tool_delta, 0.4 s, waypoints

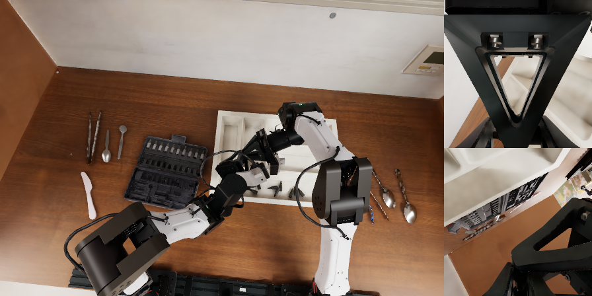R 76 712 310, -88 41 -23, -1 -51 -86, 11. L 70 711 303, 32 32 89, 50 74 -45, 33. Camera 845, 2 90 43, 100 -2 0

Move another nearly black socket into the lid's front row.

R498500500500499500515 L500500500500500500494
